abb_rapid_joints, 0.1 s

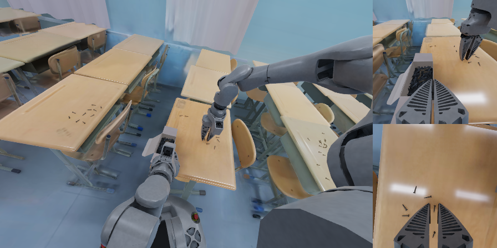R joints 59 -56 -141 -94 -20 35 44, 458 -318 15, 0 0 -100, 26 97 0, 21. L joints 82 1 44 -138 16 58 10, 380 -104 55, 73 -34 -60, -43 -90 0, 2. Base. Head -18 48. Camera 54 8 613, 63 -29 -72, -26 -95 17
T_ROB_R: MoveAbsJ [58.7,-55.8,-141.5,-93.7,-20.5,34.8,44.3], vmax, fine, tool0;
T_ROB_R: g_MoveTo 20.8;
T_ROB_L: MoveAbsJ [81.8,1.0,44.1,-138.4,16.3,58.4,10.0], vmax, fine, tool0;
T_ROB_L: g_MoveTo 2.2;
Set_base [0.0,0.0,0.0];
Set_head [-17.8,47.7];

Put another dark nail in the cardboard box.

T_ROB_R: MoveAbsJ [58.6,-55.7,-141.5,-93.6,-20.5,34.8,44.3], vmax, fine, tool0;
T_ROB_R: g_MoveTo 17.9;
T_ROB_L: g_MoveTo 0.0;
Set_head [-17.8,47.6];
